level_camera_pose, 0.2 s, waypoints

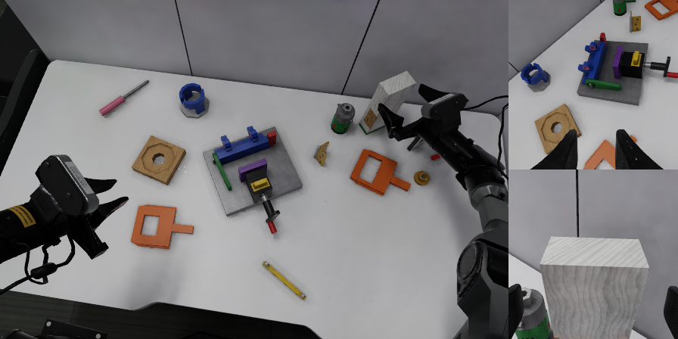R 320 712 456, -43 25 87, 89 -1 45, 98. L -214 557 191, 50 67 55, 59 20 -78, 26. Camera 870, 0 92 38, 100 0 0
R580678364457525587589499545098 L447639298550567555559520422026

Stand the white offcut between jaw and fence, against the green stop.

R579679367458525587590500544098
